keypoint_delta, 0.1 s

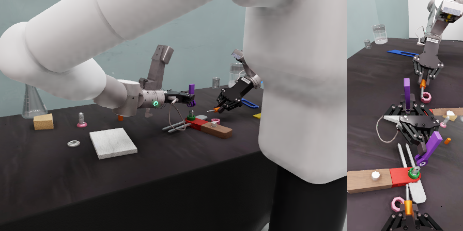R 150 319 959, -74 59 -31, -52 -22 82, 14. L 55 268 927, 69 19 70, 71 0 -70, 9. Camera 366, 0 34 94, 100 0 0

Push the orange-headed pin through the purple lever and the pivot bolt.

R480496521518502483526507453 L500500500494500507506500494
